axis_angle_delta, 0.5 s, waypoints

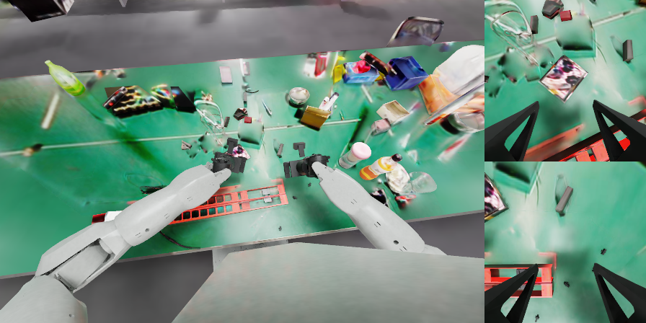R 418 -229 127, 34 1 -94, 1 -100 0, 89. L 501 48 124, 52 -22 -82, -38 -92 0, 89. Base. Head -8 66. Camera 168 50 848, 40 -6 -91, -14 -99 0

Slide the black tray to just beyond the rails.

right position: 0.0 0.0 0.0; rotation: 0.98 0.00 -0.19 0.1
left rotation: 0.59 0.63 0.51 0.1
base: 2.2 0.8 0.0
